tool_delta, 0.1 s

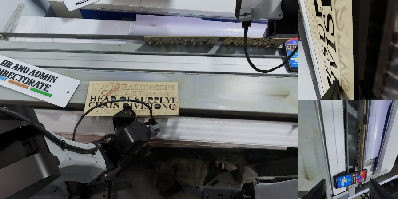R 271 308 329, 8 90 43, 6 -43 90, 47. L -90 547 209, 1 50 86, -4 86 -50, 22. Camera 551, -3 91 42, 100 4 0

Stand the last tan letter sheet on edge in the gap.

L505497500499503499478
